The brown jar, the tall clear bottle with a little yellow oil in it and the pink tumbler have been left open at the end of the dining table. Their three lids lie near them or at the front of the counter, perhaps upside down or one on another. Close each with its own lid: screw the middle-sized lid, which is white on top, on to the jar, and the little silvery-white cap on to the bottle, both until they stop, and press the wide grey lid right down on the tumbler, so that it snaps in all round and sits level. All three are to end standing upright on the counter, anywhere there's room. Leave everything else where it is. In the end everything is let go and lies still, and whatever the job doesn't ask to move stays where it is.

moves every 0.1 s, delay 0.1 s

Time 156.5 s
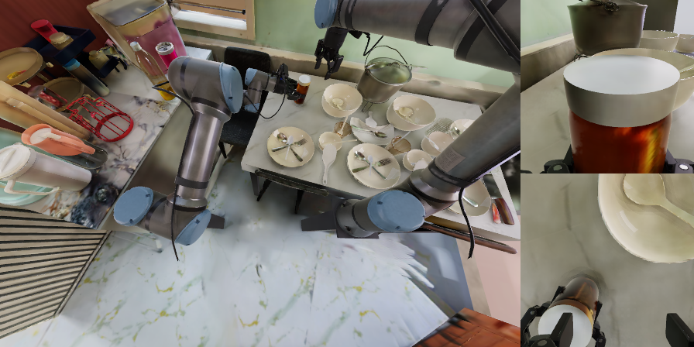C567 R569614423500600500538500408079 L558645433596528500501500400061

R505496495 L484492500501493500490
R505496495 L484492500501493499490
R505497497 L486493500501495499490
R503498498 L487494500500495499490
L486493500501495500490
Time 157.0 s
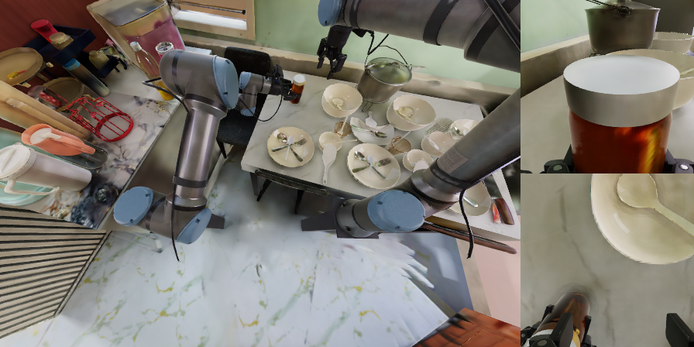C567 R570613421500600500538500408079 L551644432596528509510500400061

L484493500501494500490
L483493499501494500490
L483493500500494500490
L483493500501494500490
L484493500501494500490
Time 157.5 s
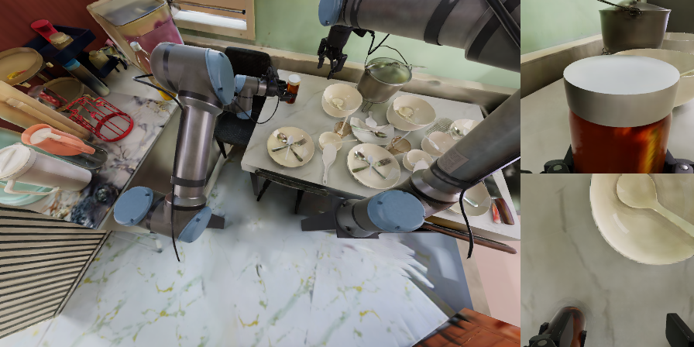C567 R570613421500600500538500408079 L544642432594528518519499402061

L485494499501495499490
L485493500501495499490
L484493500501495500490
L484493500501494500490
L484493500500494500490
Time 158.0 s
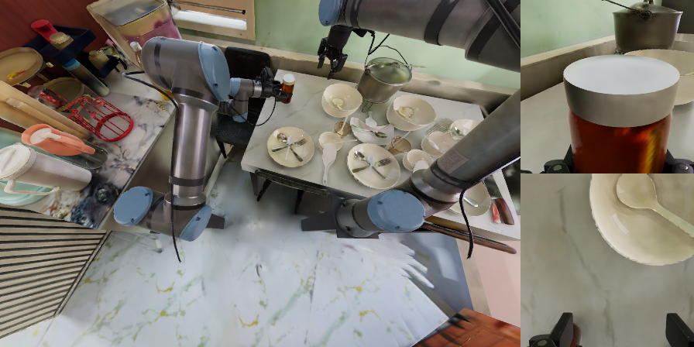C567 R570613421500600500538500408079 L537641431592528526528500404061

L483494500501494499490
L483494500501495500490
L483494500501495500490
L484493500500495500490
L484493499501494500490
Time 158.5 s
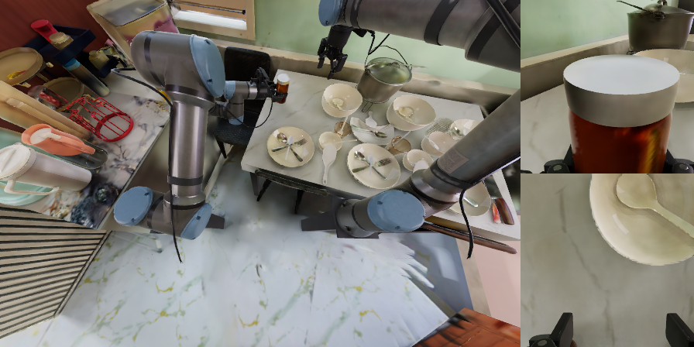C567 R570613421500600500538500408079 L530640431590528534536499407061

L484494500501494500490
L483494500501494500490
L483494500501495499490
L483494499501495499490
L483494500501495500490
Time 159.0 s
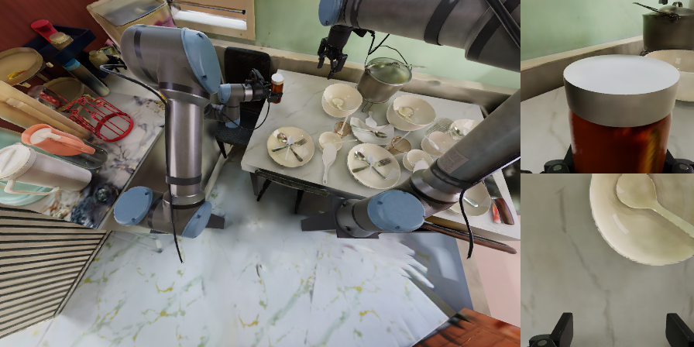C567 R570613421500600500538500408079 L522639430587527542544500410061

L483494500501494500490
L484494500501494500490
L484495499501494499490
L484494500500495500490
L483494500501495500490
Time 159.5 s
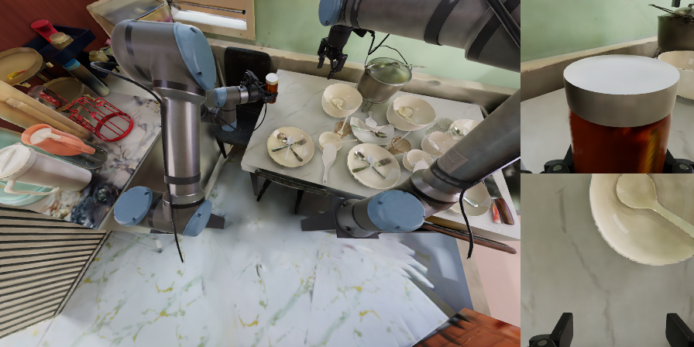C567 R570613421500600500538500408079 L515638429583527549552499414061

L483494500501494500490
L483495499501494500490
L483495499500494500490
L483494500501495500490
L483494500501494499490
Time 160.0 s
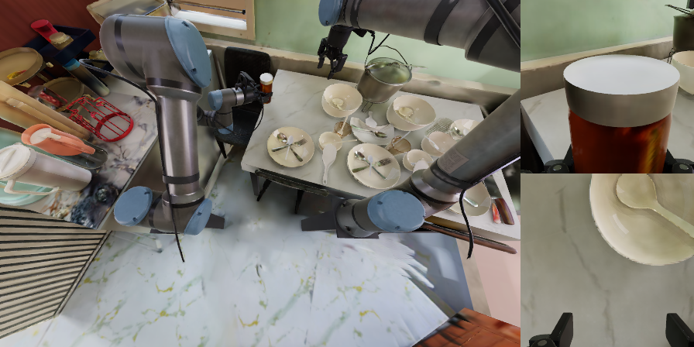C567 R570613421500600500538500408079 L507638429578528556559499419061

L484494500501494500490
L484495500501494500490
L483495500501495500490
L483495500501495499490
L483495499501494500490
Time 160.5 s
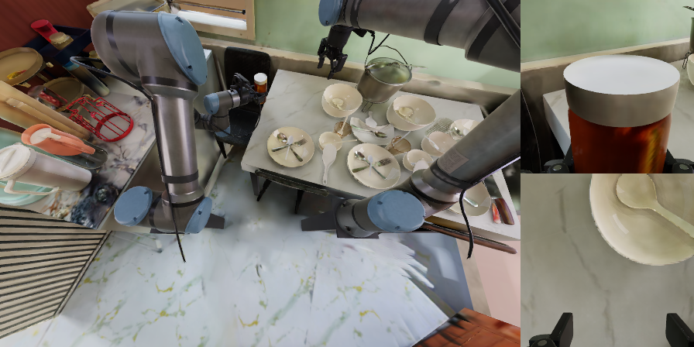C567 R570613421500600500538500408079 L500637429573527563566499425061

L483495499501494500490
L483495499501494500490
L483494500500495500490
L484494500501495500490
L483495500501494500490
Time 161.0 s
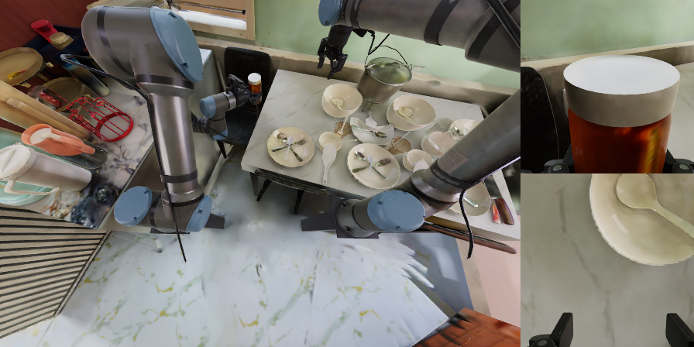C567 R570613421500600500538500408079 L492636428567528569572499431061

L483496499501494500490
L483496499500494500490
L483495499501495500490
L483495500501494499490
L482495500501494500490
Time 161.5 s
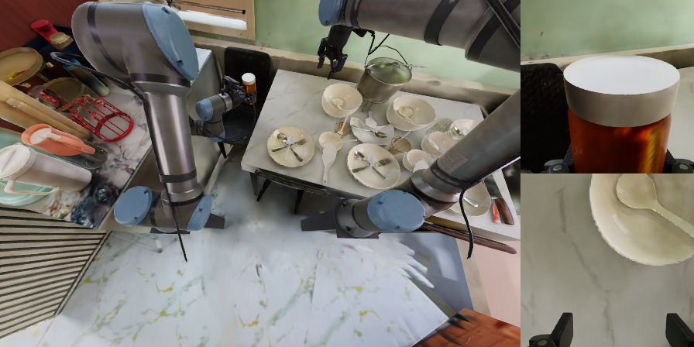C567 R570613421500600500538500408079 L485635427560527575578500437061

L484495500501494500490
L484495499501495500490
L484496499501495500490
L482496499500494500490
L483495499501494500490
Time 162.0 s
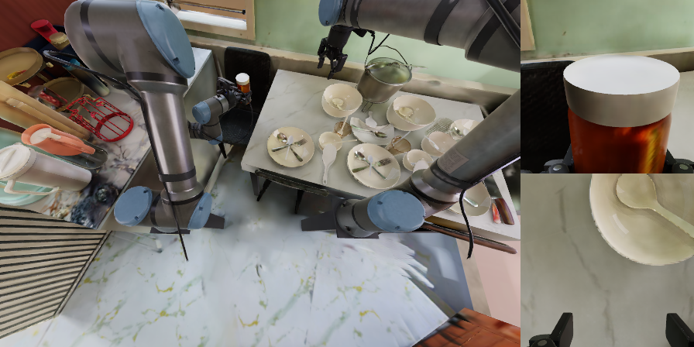C567 R570613421500600500538500408079 L477635427553527580583500445061

L483495499501494500490
L483495499501494500490
L482496499501494500490
L484495500501495499490
L484496500501495500490
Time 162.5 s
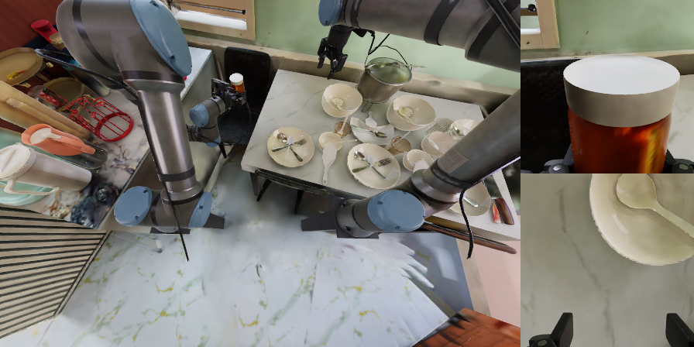C567 R570613421500600500538500408079 L470634426546527585588500452061

L484497499500494500490
L482496499501494500490
L482495499501494500490
L482496499501494500490
L483497498500494500490
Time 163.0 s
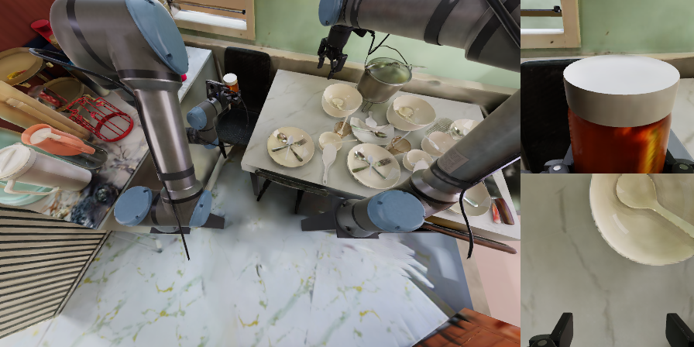C567 R570613421500600500538500408079 L462634425538527588592499461061

L483496499501494500490
L484495499501495500490
L484496499501495500490
L484496499501495500490
L483496499501494500490
